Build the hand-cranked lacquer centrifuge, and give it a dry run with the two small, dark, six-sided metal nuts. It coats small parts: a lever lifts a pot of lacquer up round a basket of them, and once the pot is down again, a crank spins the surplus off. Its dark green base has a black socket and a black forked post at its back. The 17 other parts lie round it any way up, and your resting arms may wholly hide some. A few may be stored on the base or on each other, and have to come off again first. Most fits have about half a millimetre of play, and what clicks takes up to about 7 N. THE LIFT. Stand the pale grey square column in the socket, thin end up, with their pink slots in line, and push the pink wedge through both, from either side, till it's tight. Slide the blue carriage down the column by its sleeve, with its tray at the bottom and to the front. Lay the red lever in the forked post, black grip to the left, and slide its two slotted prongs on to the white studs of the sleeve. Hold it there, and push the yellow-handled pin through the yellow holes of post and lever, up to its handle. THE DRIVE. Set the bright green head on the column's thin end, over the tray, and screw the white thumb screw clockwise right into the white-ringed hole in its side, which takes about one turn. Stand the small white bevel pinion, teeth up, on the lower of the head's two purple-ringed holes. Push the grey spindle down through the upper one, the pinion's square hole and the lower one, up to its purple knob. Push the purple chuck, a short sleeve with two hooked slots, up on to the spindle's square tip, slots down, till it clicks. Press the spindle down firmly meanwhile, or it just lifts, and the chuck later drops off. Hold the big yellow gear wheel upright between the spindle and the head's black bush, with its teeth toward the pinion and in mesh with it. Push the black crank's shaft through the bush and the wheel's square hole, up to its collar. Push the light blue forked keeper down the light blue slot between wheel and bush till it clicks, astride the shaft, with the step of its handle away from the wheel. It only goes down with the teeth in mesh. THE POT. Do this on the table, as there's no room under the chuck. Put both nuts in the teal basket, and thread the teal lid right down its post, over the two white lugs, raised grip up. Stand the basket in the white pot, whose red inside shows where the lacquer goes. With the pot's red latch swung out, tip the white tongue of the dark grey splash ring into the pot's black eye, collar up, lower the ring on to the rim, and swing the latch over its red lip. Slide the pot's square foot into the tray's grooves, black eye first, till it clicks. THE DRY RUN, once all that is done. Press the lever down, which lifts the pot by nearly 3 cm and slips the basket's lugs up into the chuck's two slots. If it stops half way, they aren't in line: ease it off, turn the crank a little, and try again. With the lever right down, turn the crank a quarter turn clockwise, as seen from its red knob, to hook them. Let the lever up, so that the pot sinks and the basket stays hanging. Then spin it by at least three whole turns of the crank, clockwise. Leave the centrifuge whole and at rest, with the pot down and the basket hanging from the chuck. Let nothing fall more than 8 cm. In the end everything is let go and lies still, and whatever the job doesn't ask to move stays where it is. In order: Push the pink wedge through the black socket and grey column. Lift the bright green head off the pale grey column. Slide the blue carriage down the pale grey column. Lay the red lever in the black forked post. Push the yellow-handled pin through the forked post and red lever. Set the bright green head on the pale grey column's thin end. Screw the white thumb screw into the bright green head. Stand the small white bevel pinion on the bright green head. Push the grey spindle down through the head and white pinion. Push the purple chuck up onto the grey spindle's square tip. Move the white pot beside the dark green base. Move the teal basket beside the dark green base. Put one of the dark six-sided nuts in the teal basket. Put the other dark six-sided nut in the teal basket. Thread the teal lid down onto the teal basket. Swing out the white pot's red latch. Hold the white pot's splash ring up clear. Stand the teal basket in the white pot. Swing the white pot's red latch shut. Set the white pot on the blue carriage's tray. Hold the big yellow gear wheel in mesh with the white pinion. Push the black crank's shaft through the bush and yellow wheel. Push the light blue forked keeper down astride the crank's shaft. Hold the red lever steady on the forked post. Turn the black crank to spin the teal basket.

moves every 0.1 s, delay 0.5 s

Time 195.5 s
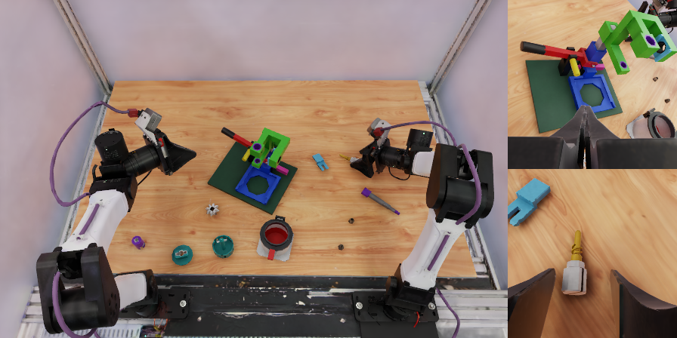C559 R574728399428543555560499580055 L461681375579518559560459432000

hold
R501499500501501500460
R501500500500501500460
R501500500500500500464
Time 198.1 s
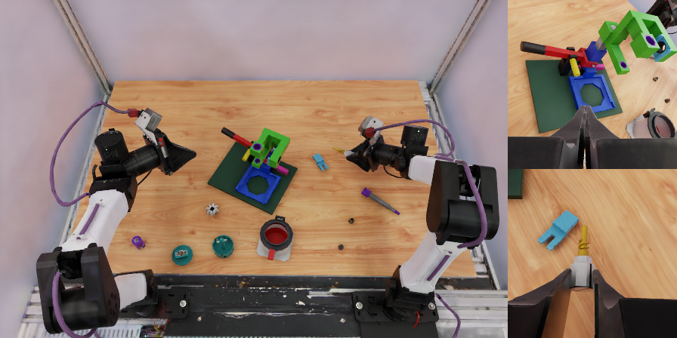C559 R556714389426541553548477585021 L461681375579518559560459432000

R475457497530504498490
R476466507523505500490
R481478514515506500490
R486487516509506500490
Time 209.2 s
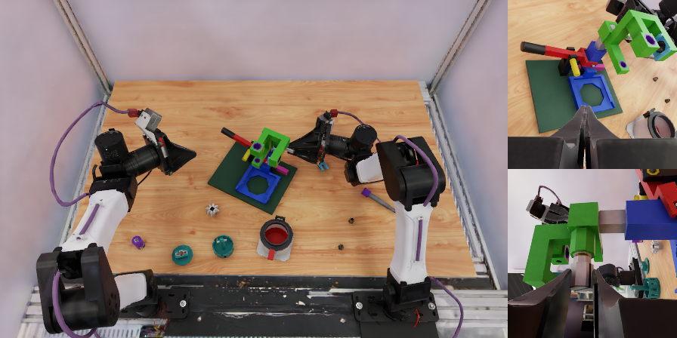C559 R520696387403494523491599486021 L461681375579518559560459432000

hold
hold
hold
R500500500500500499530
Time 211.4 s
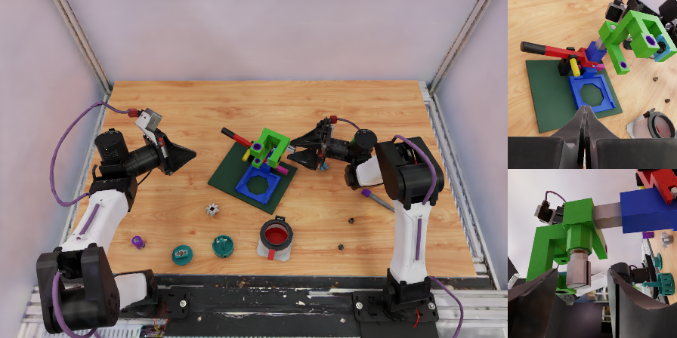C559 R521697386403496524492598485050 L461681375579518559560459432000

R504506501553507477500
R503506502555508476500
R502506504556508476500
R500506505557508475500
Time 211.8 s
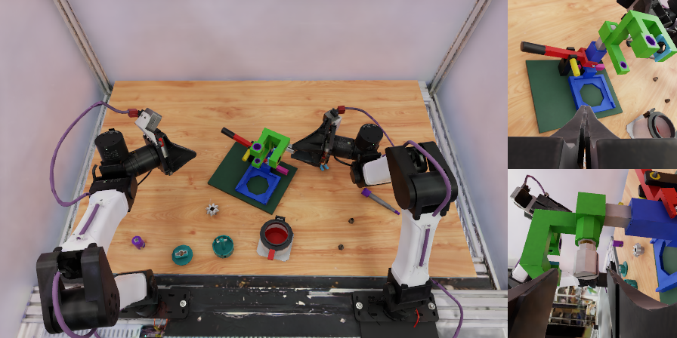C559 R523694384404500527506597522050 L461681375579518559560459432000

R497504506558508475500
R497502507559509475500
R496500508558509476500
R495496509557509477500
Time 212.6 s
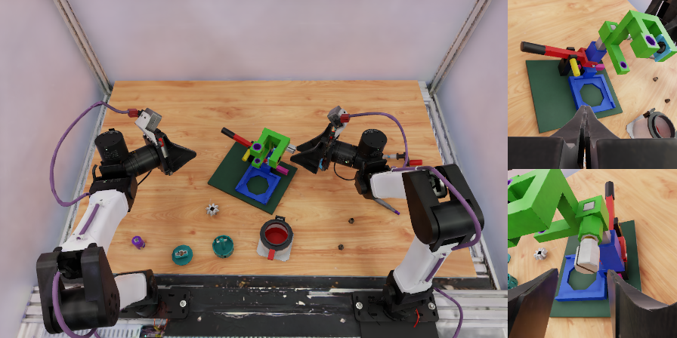C559 R523696383409505542542523588050 L461681375579518559560459432000

R494494507528504490500
R493500506521503492500
R494504505513502494500
R497507504507502496500
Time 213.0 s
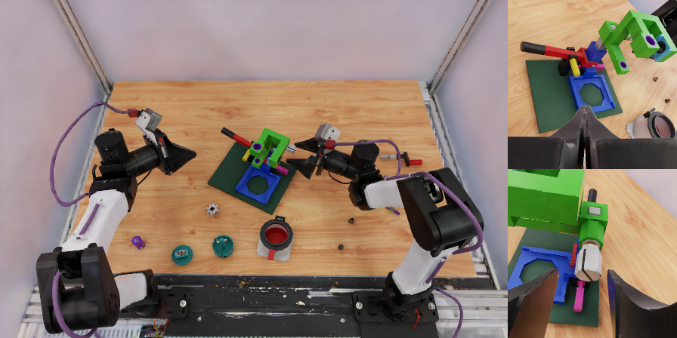C559 R521695384412501547545474585050 L461681375579518559560459432000

R498506503504501498500
R498505502
R498506501
R498507501
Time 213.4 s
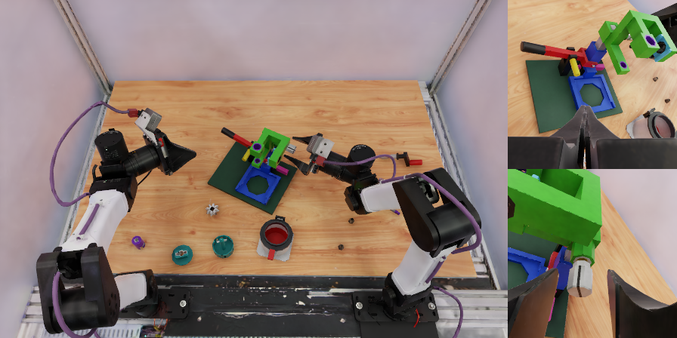C559 R519693385413497548544451576050 L461681375579518559560459432000

R498507501
R498504500
hold
hold
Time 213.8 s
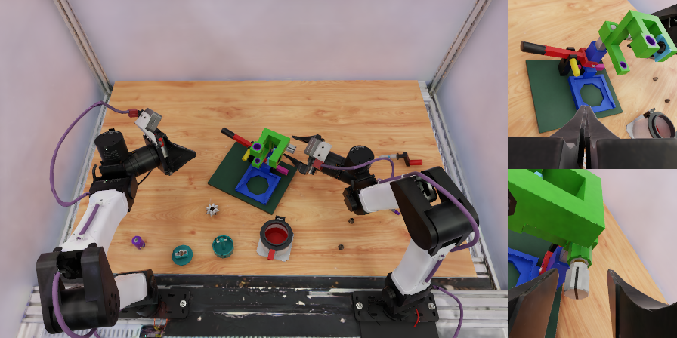C559 R519693386413496549544448573050 L461681375579518559560459432000

hold
hold
hold
R500500500499500500460
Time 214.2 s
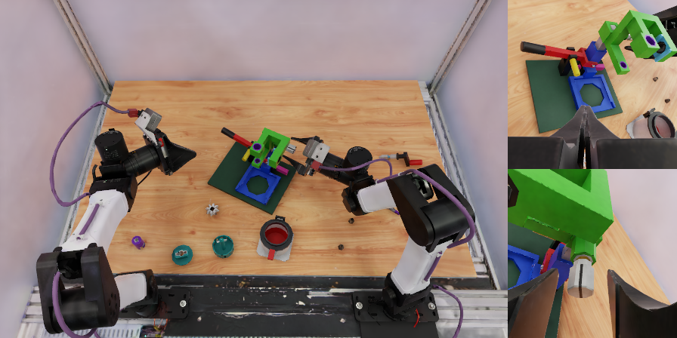C559 R519694386413497549543448573050 L461681375579518559560459432000

R500500500499500500460
R500500500499500500469
R500500500499500500488
R500500500500500500488
R500500500500500500488
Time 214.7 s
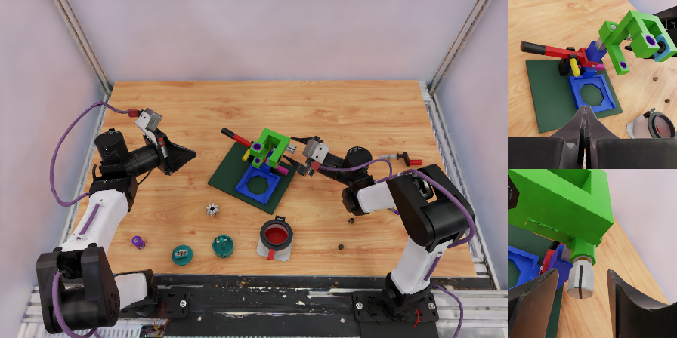C559 R519694386413497549543448573040 L461681375579518559560459432000

hold
hold
hold
hold
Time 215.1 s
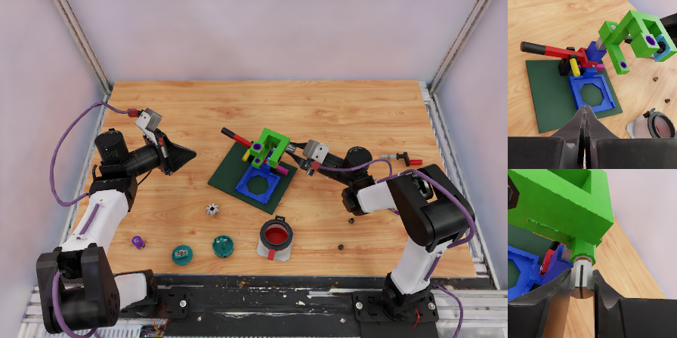C559 R519694386413497549543448574021 L461681375579518559560459432000

R500499501486499508490
R500498502473498515490
R501498502461498522490
R499498502453497526490
R499498502450496528490
R499499502448496529490
R499500502447496529490
R500500502447496530490
R500500502446496530490
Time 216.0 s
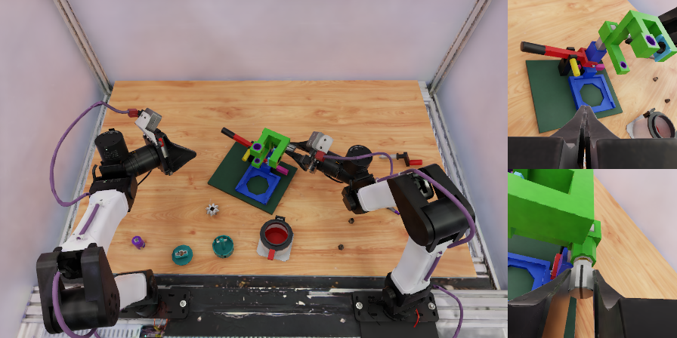C559 R519694386414496551550475583021 L461681375579518559560459432000

R499500502447496530490
R499501501447496530490
R500501501447496530490
R500501501447495530490
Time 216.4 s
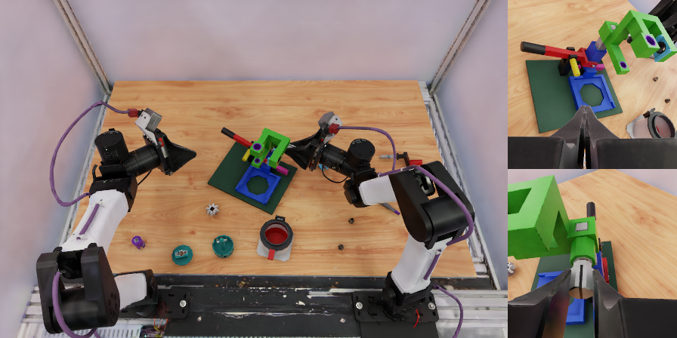C559 R519694387415498552549528582021 L461681375579518559560459432000

R500501500447495530490
R499502500447495530490
R499501500447495529490
R500502499447495529490
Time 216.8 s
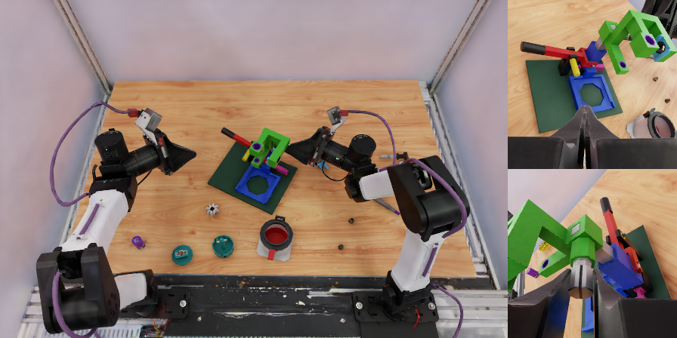C559 R519695388415499553534575557021 L461681375579518559560459432000

R501502499447495529490
R501502499461495522490
R501501499475496514490
R501501498485496508490
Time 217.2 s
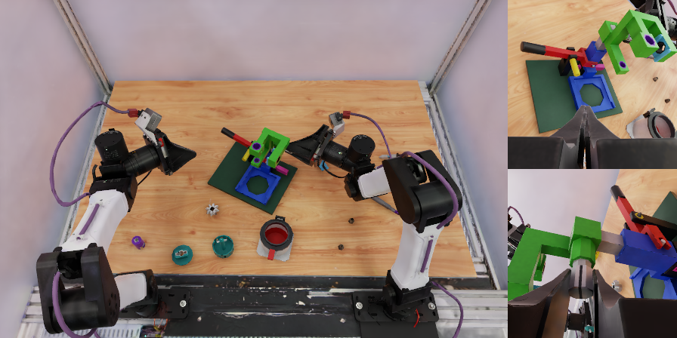C559 R519695388415500552505600508021 L461681375579518559560459432000

R501501498490497505490
R501502498491497504490
R501501498492497504490
R501501498493497504490
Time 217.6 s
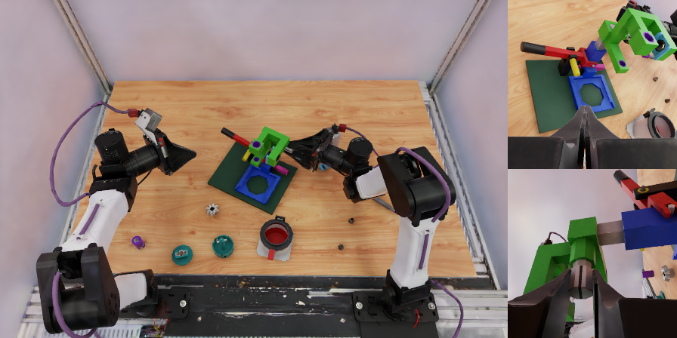C559 R518695388414501551487597478021 L461681375579518559560459432000

R500501498495497503490
R500501497496497502490
R499501497497497501490
R499501497
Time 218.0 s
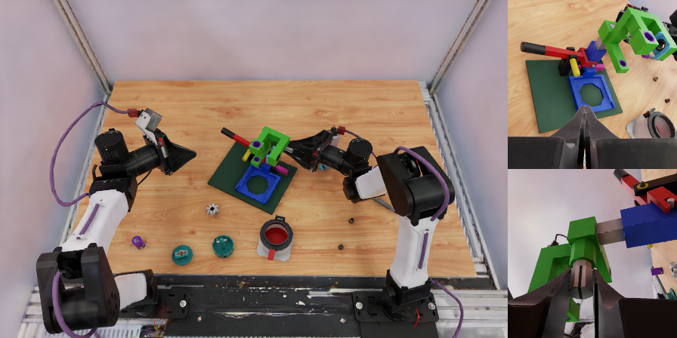C559 R519695388414501551485595473021 L461681375579518559560459432000

R499501497
R499501497
R498501497
R498501497
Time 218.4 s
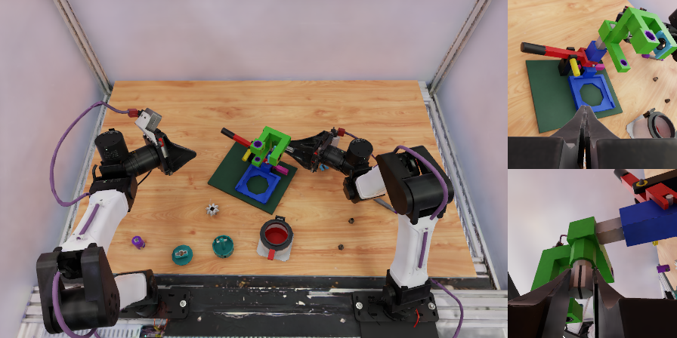C559 R519696388414501551483594470021 L461681375579518559560459432000

R498501499501499500530
R497500501501500500530
R498500503503501499525
R500498509506505498500
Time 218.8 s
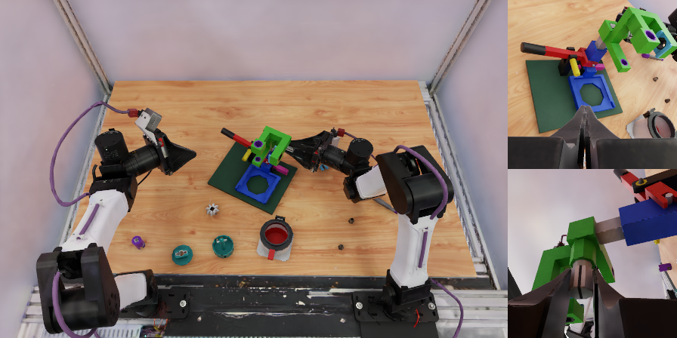C559 R519696388414501550483593469021 L461681375579518559560459432000

R502497512508507498500
R502496513509508498500
R502495513510509498500
R503495514510509497500
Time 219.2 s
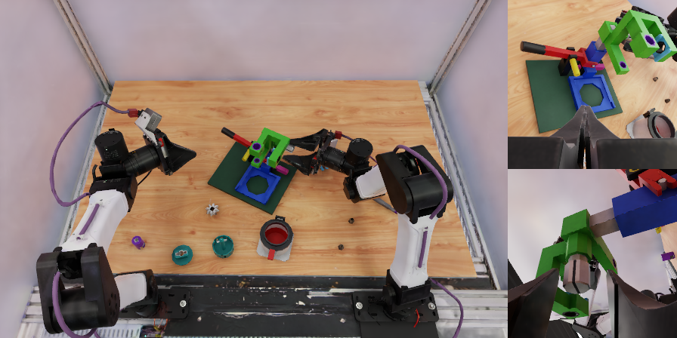C559 R518697386410502544483590461050 L461681375579518559560459432000

R503495513510509497500
R502495512510508498500
R502495511508507498500
R501495508506505499500
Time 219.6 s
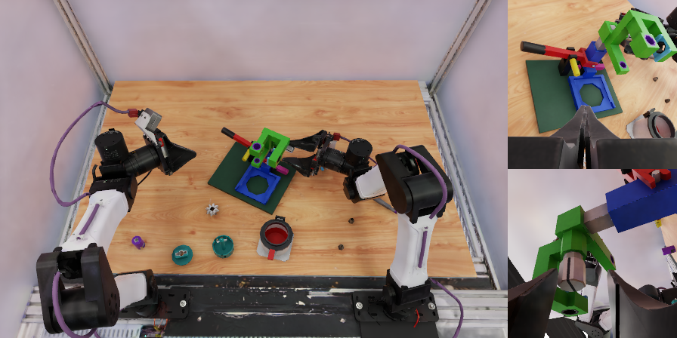C559 R518697385410503543483590459050 L461681375579518559560459432000

R500497505503503500500
R500498501
hold
hold
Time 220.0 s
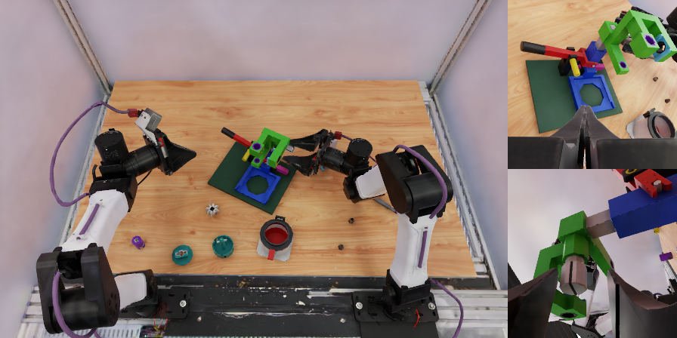C559 R519697387412502548483592465050 L461681375579518559560459432000

hold
hold
hold
hold
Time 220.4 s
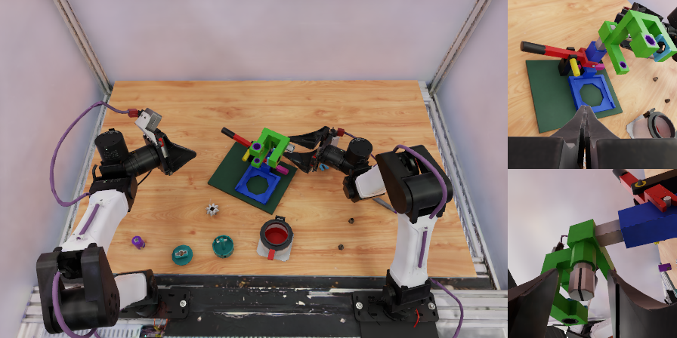C559 R519696389414501551483594469050 L461681375579518559560459432000

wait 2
R504502497506499496500
R508503496512500492500
R511503495522501486500
R512502493530501481500
R514500492539501476500
R514497492546501472500
R510496493551501469500
R507499494553502467500
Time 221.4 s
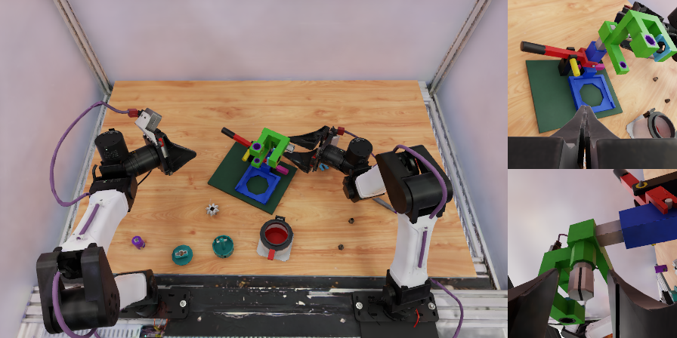C559 R519697388414501550489597479050 L461681375579518559560459432000

R503501496551502468500
R501503498549503468500
R499503500545503471500
R496503500541503473500
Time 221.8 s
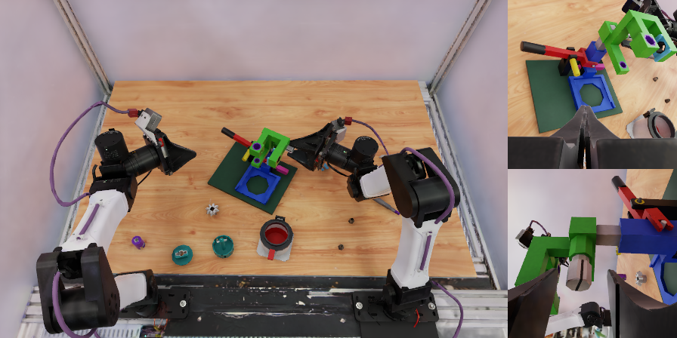C559 R522694387414499551512597521050 L461681375579518559560459432000

R496503501535503477500
R497503503529503480500
R498503503522503485500
R498502502517503488500
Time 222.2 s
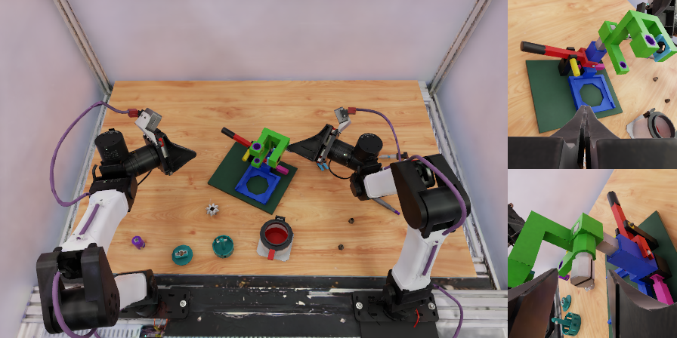C559 R521694387414498551533575558050 L461681375579518559560459432000

R500500502511503492500
R501499501507503495500
R503499501504503497500
R504498501502502498500
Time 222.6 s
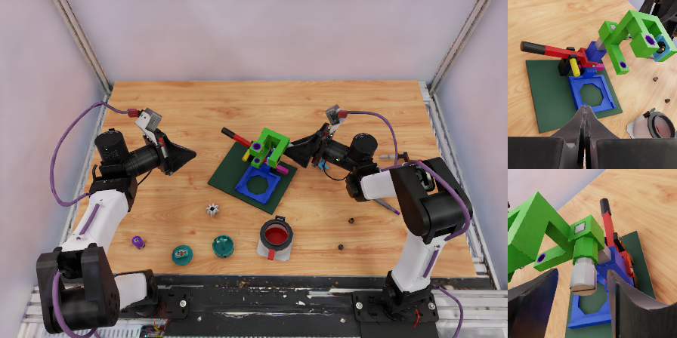C559 R518694387413499550544545578050 L461681375579518559560459432000

R503498500
R503498500
R503498500
R503499499
